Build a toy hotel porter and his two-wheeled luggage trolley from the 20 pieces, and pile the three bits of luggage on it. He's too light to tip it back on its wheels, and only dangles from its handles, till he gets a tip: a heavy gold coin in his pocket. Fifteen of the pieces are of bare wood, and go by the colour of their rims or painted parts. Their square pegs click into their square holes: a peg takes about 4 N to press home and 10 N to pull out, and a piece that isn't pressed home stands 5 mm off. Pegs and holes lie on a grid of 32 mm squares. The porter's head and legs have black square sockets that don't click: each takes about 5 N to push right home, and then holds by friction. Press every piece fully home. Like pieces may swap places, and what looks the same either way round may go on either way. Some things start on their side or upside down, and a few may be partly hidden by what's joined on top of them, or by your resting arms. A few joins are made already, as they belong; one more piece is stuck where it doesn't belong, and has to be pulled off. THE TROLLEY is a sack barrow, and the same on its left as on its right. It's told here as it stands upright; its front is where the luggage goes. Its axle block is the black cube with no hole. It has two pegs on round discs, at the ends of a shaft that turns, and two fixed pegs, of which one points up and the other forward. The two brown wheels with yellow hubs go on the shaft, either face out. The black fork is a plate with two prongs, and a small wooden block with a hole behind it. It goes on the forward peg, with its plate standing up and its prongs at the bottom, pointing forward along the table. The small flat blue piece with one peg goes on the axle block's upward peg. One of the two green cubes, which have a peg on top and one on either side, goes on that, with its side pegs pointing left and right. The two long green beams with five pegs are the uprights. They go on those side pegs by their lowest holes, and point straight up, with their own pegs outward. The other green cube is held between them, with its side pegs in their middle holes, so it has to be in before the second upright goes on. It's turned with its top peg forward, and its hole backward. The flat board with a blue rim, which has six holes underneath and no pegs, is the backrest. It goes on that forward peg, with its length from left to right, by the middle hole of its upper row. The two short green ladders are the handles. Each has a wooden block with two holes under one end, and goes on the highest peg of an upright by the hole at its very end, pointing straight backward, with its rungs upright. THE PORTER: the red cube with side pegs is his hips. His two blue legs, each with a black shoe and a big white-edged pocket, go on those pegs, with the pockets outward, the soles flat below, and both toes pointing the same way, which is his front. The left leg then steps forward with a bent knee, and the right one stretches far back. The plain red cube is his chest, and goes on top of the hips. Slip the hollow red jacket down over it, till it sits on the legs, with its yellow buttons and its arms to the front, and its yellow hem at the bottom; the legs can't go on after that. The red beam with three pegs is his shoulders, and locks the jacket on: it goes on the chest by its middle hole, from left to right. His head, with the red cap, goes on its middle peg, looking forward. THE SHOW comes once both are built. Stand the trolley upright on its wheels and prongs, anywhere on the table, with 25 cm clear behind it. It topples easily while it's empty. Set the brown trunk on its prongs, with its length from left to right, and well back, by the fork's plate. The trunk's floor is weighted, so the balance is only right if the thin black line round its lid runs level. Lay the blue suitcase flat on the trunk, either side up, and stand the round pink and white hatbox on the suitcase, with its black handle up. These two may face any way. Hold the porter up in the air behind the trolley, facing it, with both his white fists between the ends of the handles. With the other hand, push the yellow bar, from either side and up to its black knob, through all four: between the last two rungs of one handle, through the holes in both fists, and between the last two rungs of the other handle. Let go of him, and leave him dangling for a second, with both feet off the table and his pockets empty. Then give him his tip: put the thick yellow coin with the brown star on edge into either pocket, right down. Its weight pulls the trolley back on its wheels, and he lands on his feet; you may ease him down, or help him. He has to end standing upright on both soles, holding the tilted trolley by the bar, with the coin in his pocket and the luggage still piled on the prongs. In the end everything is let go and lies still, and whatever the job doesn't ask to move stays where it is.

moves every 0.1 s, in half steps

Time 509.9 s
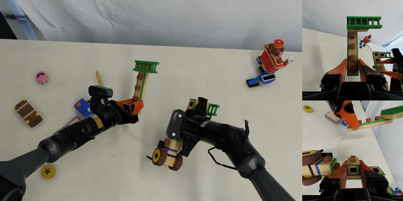C562 R520701337457575550530459586031 L490699353572537559568446451031

R498494502 L549472413487528477490
R498496500 L547472409485528477490
L543474412485526479490
L542478420487524481490
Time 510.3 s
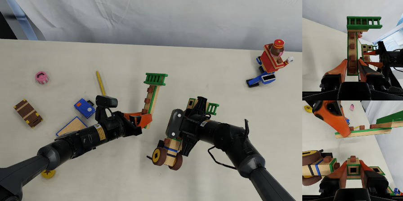C562 R520700337457575550529459587031 L496697341582534546556434450031

L536480430491520484490
L533482440493518486490
L527482450495514488490
L520482461497512490490
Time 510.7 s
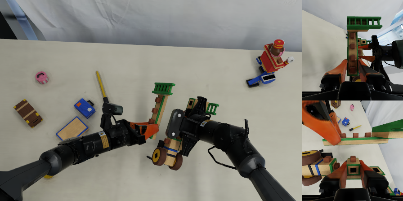C562 R520700337457575550529459587031 L501696333587532538549428450031

L520486469500508494490
L521486477502506494490
L521488481502506496490
L519488487502504496490
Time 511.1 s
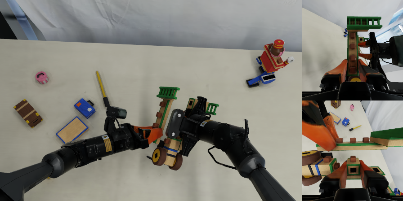C562 R520700337457575550529459587031 L504696330588531536546427450031

L519492489
L520492491
L514494495
L510494497
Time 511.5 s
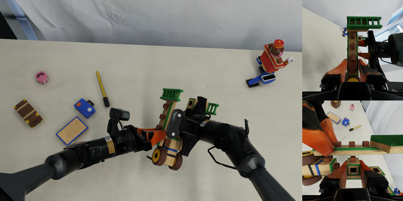C562 R520700337457575550529459587031 L506696329589530535545426450031

L506494500
L504494500
L504494500
L504494500
L504496500
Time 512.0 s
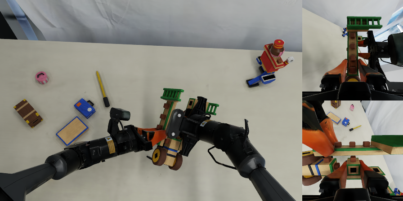C562 R520700337457575550529459587031 L506695329589530535545427449031

L504496500
hold
hold
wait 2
L502502500500502496490
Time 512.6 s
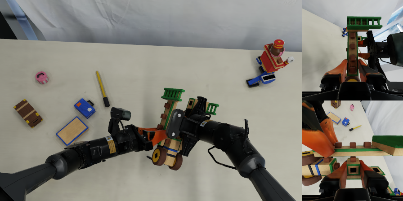C562 R520700337457575550529459587031 L507695329589530535545427449031

L504504502500502494490
L508504500500502494490
L508500498502502494490
L506498498
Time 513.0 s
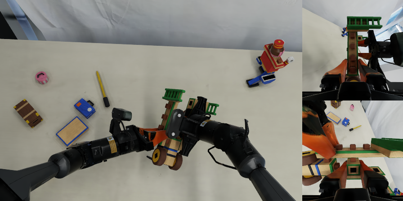C562 R520700337457575550529459587031 L507697329589529535544426449031

L504496496
L502496496
L502496496
L502496496
